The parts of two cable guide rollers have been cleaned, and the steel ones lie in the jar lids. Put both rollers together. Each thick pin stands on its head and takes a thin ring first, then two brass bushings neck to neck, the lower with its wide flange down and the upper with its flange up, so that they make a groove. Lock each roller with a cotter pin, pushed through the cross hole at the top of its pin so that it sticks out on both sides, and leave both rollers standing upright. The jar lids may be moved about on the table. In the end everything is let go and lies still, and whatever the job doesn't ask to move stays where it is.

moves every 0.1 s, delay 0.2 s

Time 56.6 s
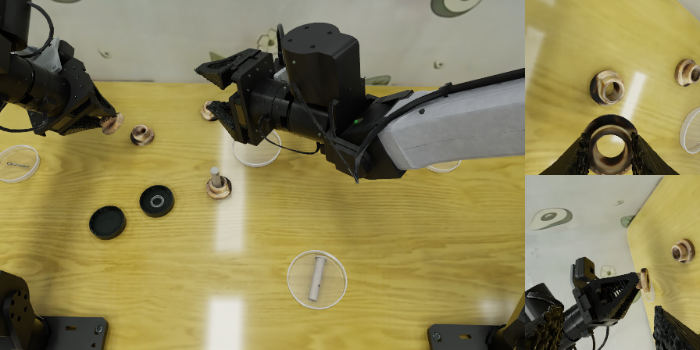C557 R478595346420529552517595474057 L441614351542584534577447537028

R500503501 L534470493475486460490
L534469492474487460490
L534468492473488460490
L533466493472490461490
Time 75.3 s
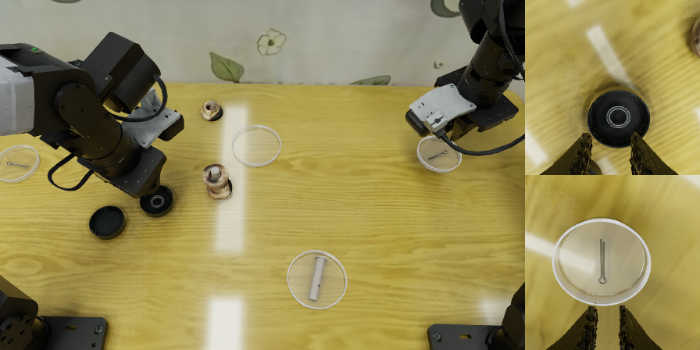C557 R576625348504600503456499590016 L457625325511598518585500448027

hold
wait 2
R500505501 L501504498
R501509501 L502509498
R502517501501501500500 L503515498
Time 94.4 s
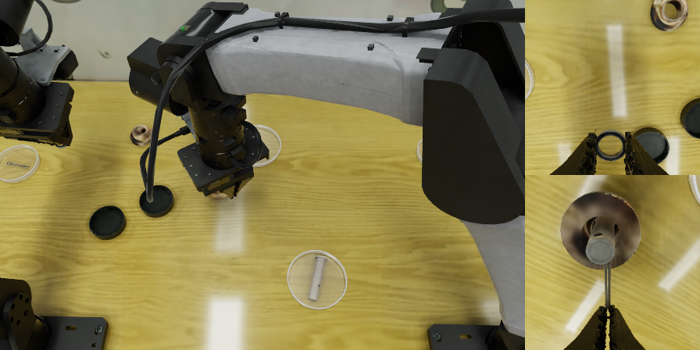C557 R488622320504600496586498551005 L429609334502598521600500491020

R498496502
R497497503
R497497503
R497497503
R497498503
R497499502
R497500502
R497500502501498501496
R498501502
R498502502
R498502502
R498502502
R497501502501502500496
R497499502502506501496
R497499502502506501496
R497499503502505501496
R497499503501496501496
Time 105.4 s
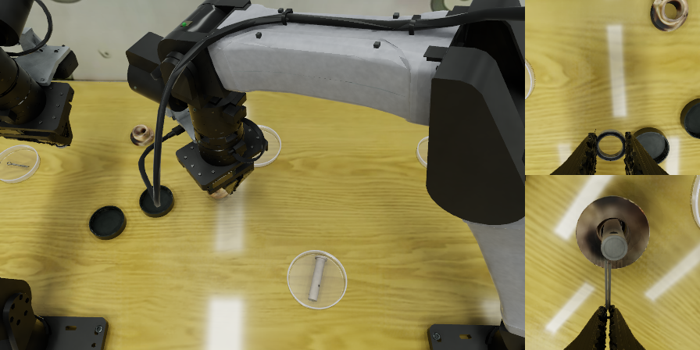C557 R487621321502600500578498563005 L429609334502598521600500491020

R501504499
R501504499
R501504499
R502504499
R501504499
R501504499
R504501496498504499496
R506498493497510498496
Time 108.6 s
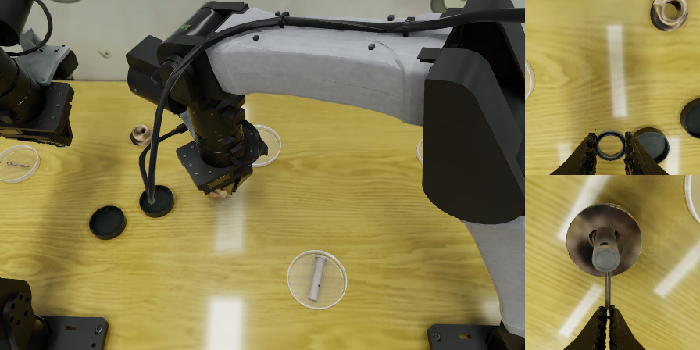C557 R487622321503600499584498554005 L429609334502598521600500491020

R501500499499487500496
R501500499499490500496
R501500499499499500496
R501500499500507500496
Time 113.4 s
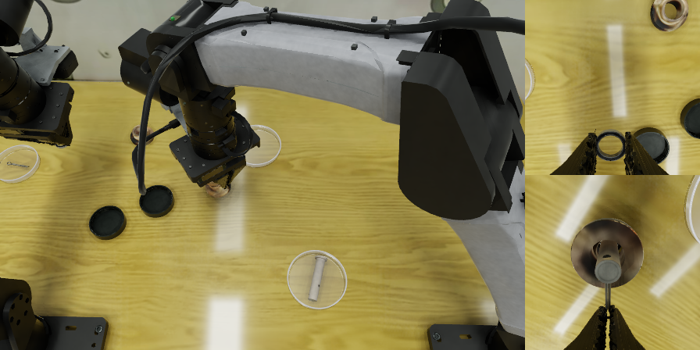C557 R485622324504600499582497557005 L429609334502598521600500491020

R495504505
R495504505
R496504504
R496504504
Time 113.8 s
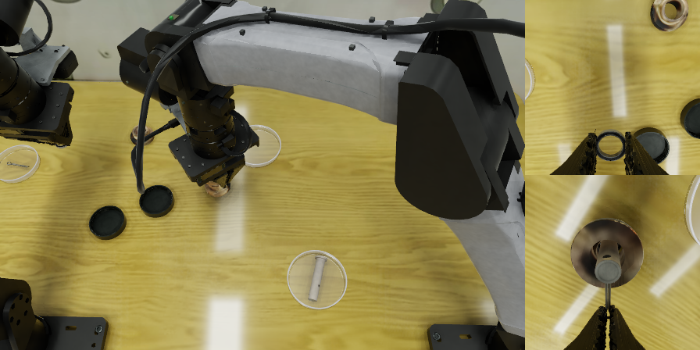C557 R484622324504600499582497558005 L429609334502598521600500491020

R496504504
R496504504
R497504503
R497504503
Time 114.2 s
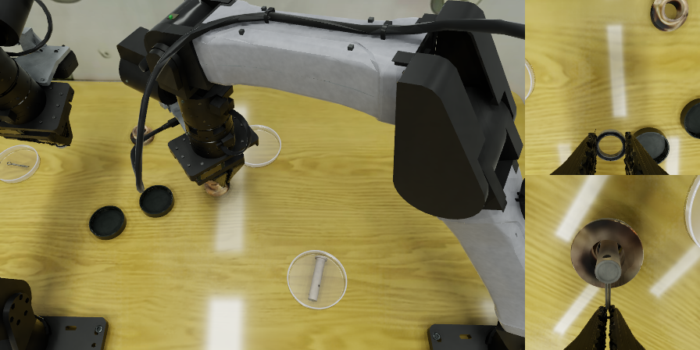C557 R484622325504600499582497558005 L429609334502598521600500491020

R498504502
R498504502
R498504502
R498504502
R498503502
R498503502
R498504502
R498503501
R498503501
R498503502
R499503501
R500502500
R500501500
R501501499
R501501499500500500514
R501501499500500500514
R501500499500500500511
R504494496
R504492495
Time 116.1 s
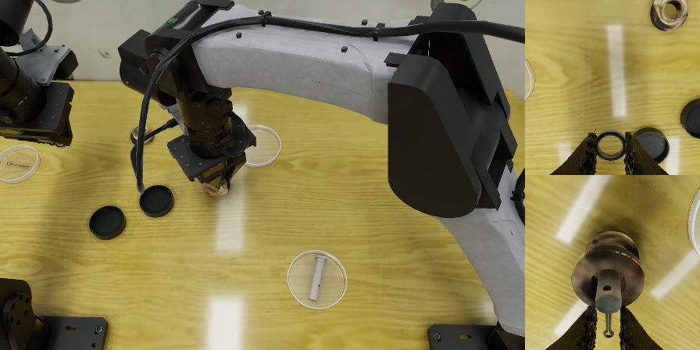C557 R483624326504600499582498558017 L429609334502598521600500491020

R504492495
R504493496
R504492496
R503490496500496500521
R502487497500493501521
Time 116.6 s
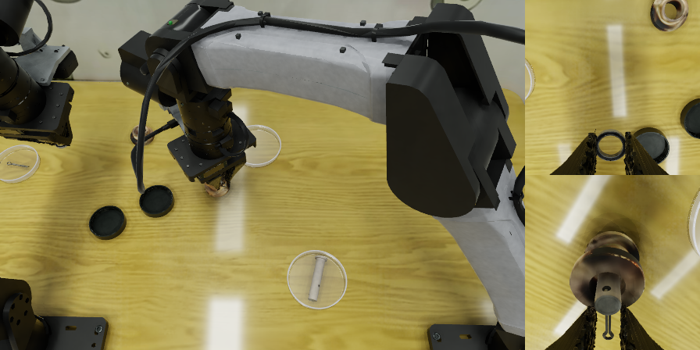C557 R483624326504600499582498558017 L429609334502598521600500491020

R501486500500478503525
R500485501500465505514
R499484503500451508519
R498484502500442510512
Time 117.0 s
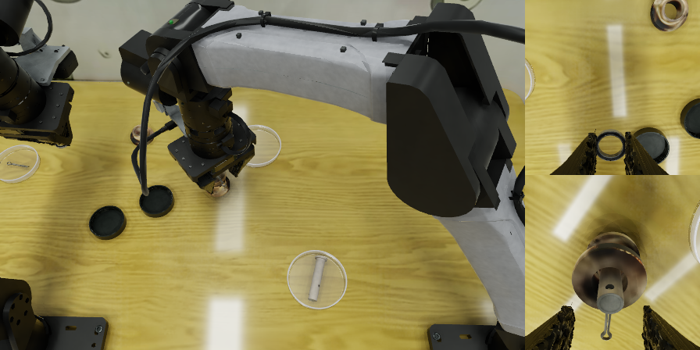C557 R483624327503600500572498569051 L429609334502598521600500491020

R495481501500436513513
R492476499500433515507
R489472498500431517505
R488470497500430518500
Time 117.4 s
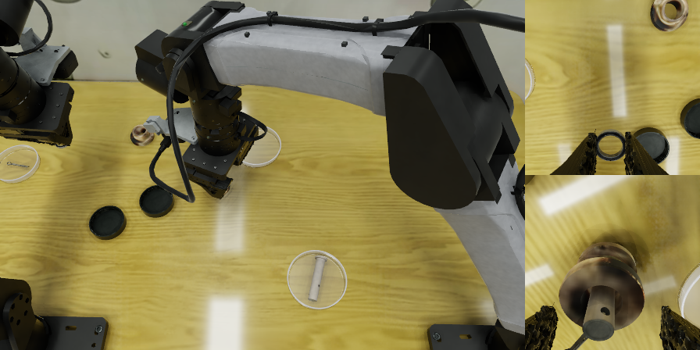C557 R485628330500600497525503597068 L429609334502598521600500491020

R489470495499433517500
R489470494499437517500
R488470493499450515500
R490474491498461512500
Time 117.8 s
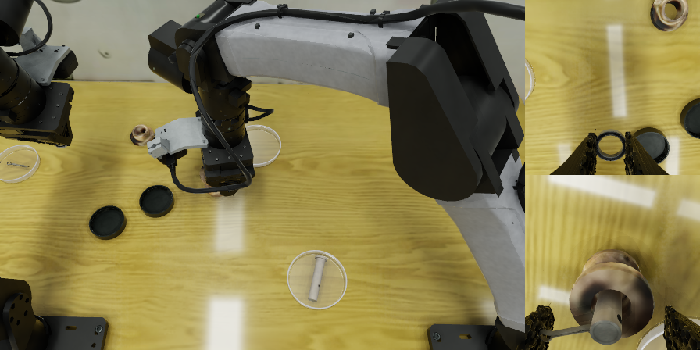C557 R483627332492599493462504593069 L429609334502598521600500491020

R494478489497475508500
R498482487496486504500
R500484486495493502500
R500485486495496502500
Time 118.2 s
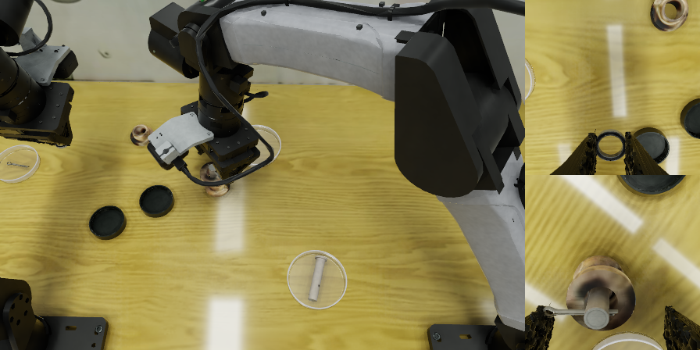C557 R480624333486599492436497577069 L429609334502598521600500491020

R500484487495497502500
R500484487495498502500
R500485488496499501500
R501488491497499501500
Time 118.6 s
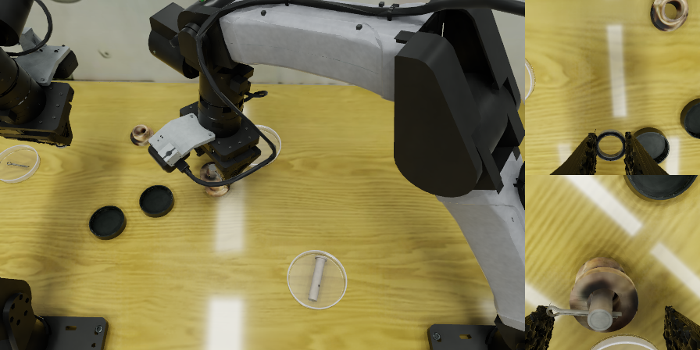C557 R480624332485598490434498575069 L429609334502598521600500491020

R501490493
R501492496
R500492498
R499492500
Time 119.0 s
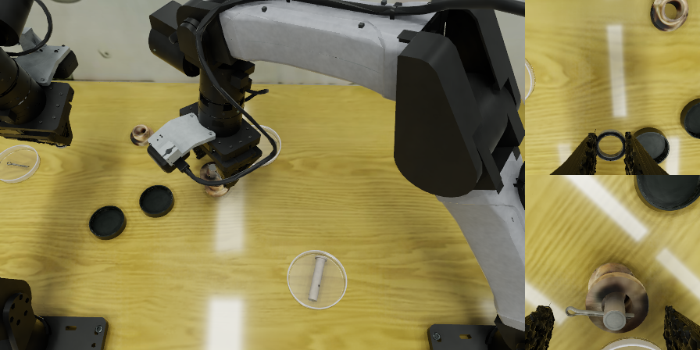C557 R481623330486598486434501575069 L429609334502598521600500491020

R499492501
R499493501
R499494501
R500497501
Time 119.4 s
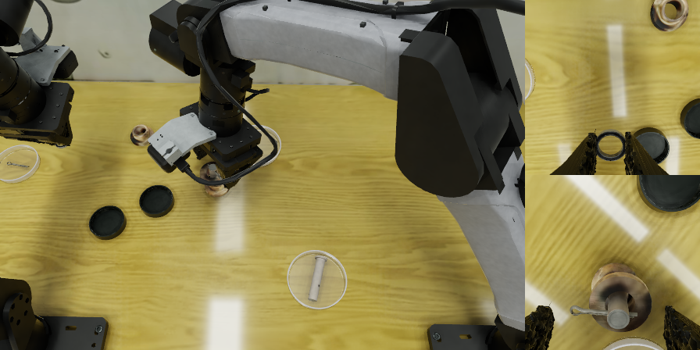C557 R481621330485598487434500575069 L429609334502598521600500491020

hold
R500502501
R500503501
R500502501
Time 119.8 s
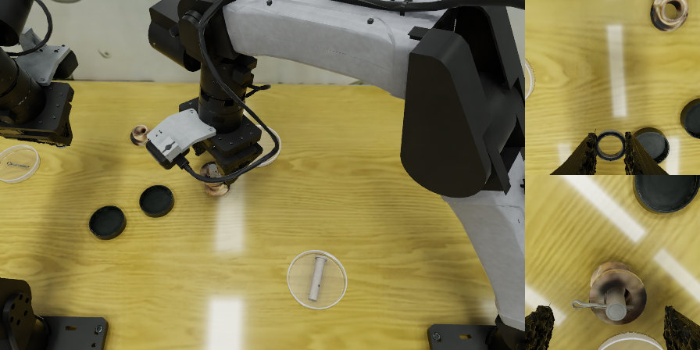C557 R481620330484598487434499575069 L429609334502598521600500491020

R500502501
R500502501
R500502501
R500502500
R500502500
R499506501500501499496
R498510501
R498516501500501499492
R497522501500500499494
R497525501
R497527500
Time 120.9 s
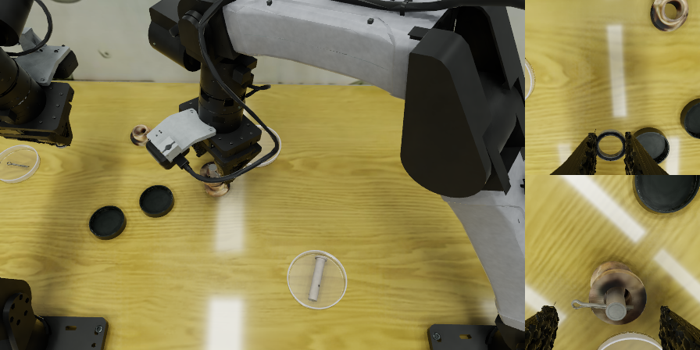C557 R481621330484598487434499575061 L429609334502598521600500491020

R497525500
R497522500
R497519500500501499494
R498517500499501499494
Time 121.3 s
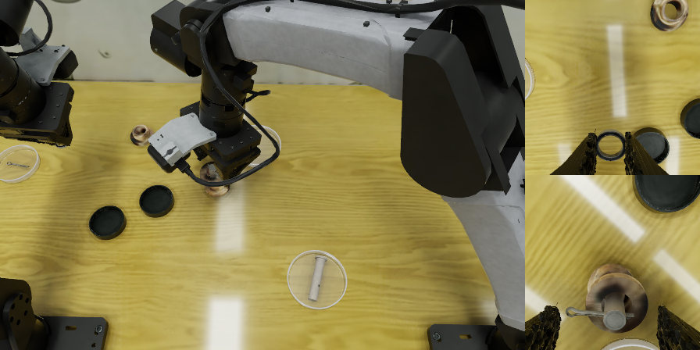C557 R480623330484598488434498575061 L429609334502598521600500491020

R498516500499500498492
R498513500499500498494
R498512501499500498492
R497511501499500498495
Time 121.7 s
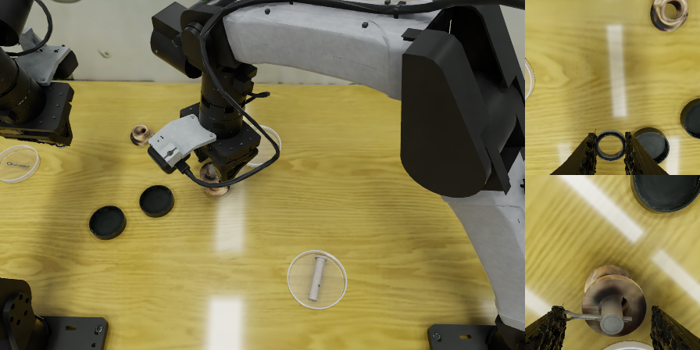C557 R480624330483598488434498575051 L429609334502598521600500491020

R497510501499500499494
R497508501
R498508501499501499495
R498508501
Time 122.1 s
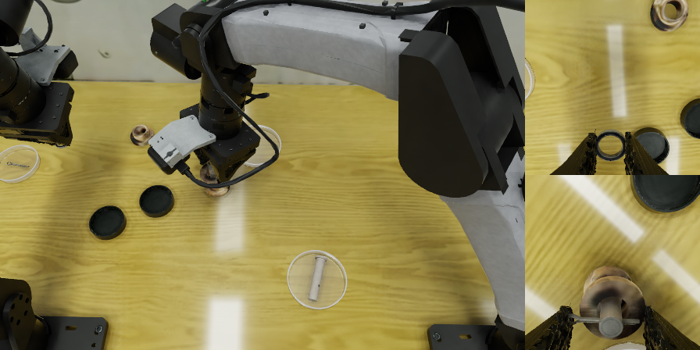C557 R480624330484598488434498575044 L429609334502598521600500491020

R498508501
R498508501
R498508501499500499514
R499506500499500499514
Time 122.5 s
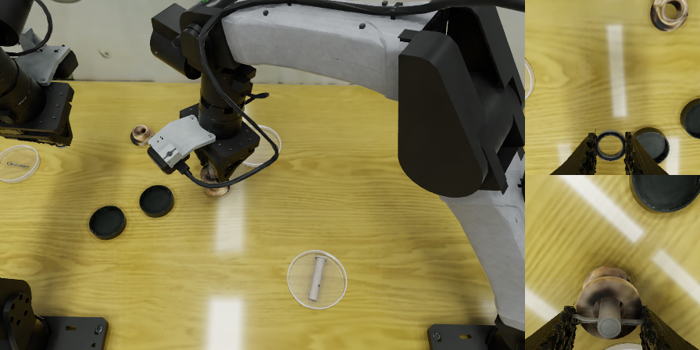C557 R480625331484598487434499575044 L429609334502598521600500491020

R499502500500500499508
R499498500
R500498500
hold
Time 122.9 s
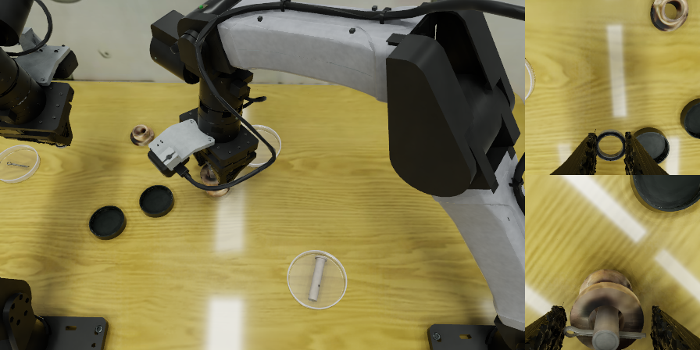C557 R479626331484598487434499575054 L429609334502598521600500491020

R502500498
R502500498
R502495498
R502489498
R502484499
R502481499
R503487498
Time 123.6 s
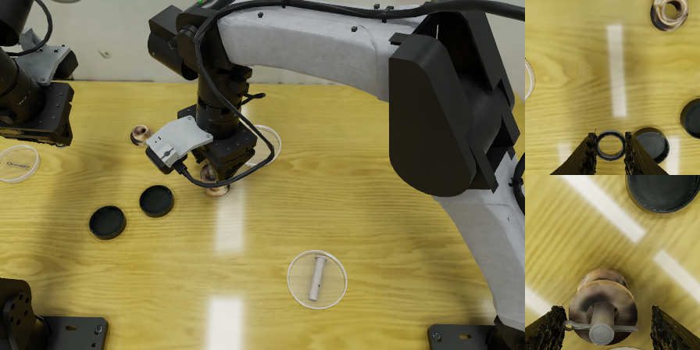C557 R479624331484598488434498575054 L429609334502598521600500491020

R505494497
R505499496
R505501497
R504501498
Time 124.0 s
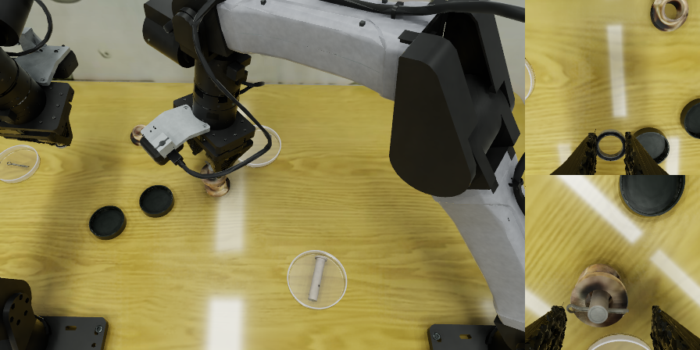C557 R479620331483598488434498575054 L429609334502598521600500491020

R503501498
R503500498
R502500499
hold
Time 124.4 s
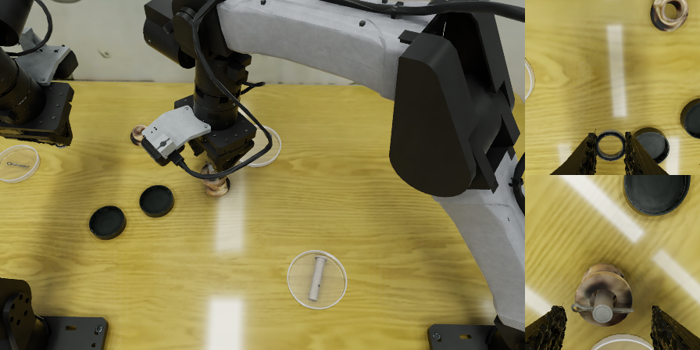C557 R479620331484598487434499575054 L429609334502598521600500491020

hold
hold
hold
hold
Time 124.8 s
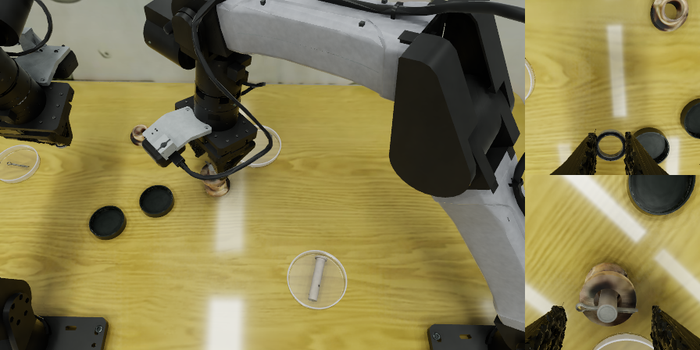C557 R480620331485598487434500575054 L429609334502598521600500491020

R501495502
R503490503
R510477503501499500500
R517467502502498499500
R515459500507496502489
R509450499513493507489
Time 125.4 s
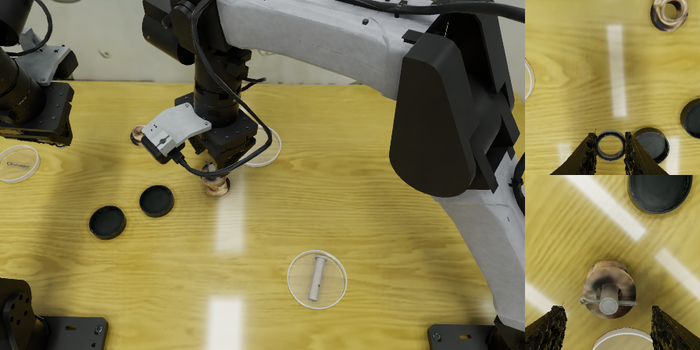C557 R481618330487598486434502575054 L429609334502598521600500491020

R513459491514491506486
R520475483513490502491
R517481476516486502488
R512479476521483504492
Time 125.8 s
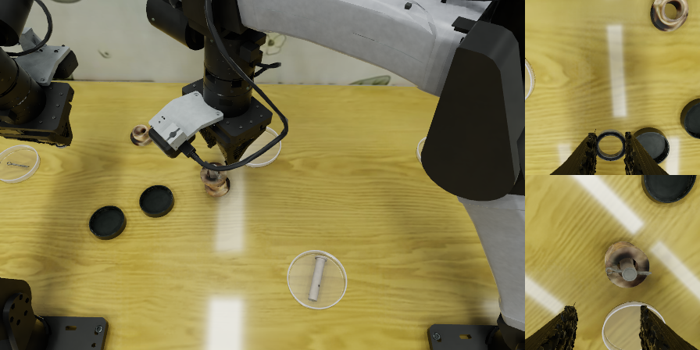C557 R488609325490599493429498571035 L429609334502598521600500491020

R518485470522480503494
R526492465522478501500
R534502461521476498500
R536508461520474497500
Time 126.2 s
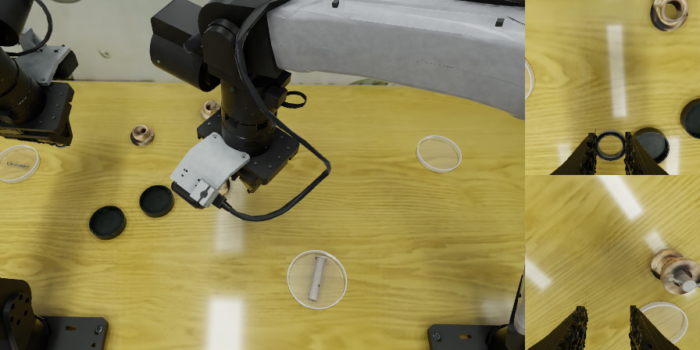C557 R496608311495600504418494557028 L429609334502598521600500491020

R534516466518475497500
R532521472516477497500
R528529486511484497500
R524534496507491496500
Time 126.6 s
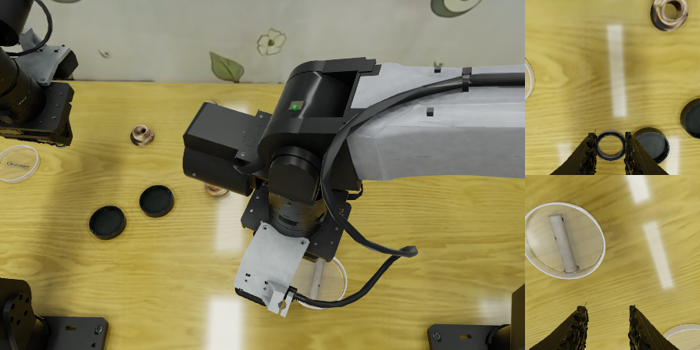C557 R511615294504599516406498533028 L429609334502598521600500491020

R511522505505496500500
R500509507504497504500
R493501507504497506500
R494500506503497505500
